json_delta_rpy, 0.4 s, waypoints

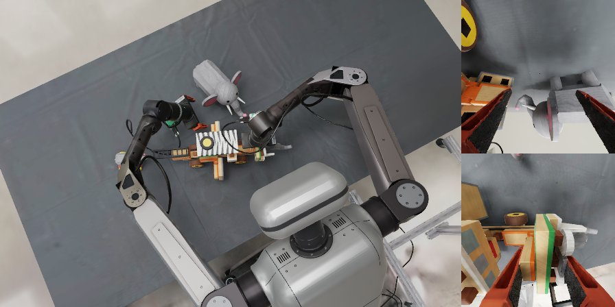R 345 -70 115, 1 -1 -100, -42 -91 0, 47. L 555 41 86, 0 -52 -85, 100 -5 3, 99. Camera 151 139 1281, 18 -10 -98, -49 -87 0

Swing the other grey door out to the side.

{"right": {"position": {"x": 0.0, "y": 0.1, "z": 0.1}, "rotation": {"roll": 0.5, "pitch": 0.0, "yaw": -0.4}, "grip": 0.35}, "left": {"position": {"x": -7.9, "y": 9.8, "z": -6.6}, "rotation": {"roll": 1.6, "pitch": 2.1, "yaw": -0.5}}}
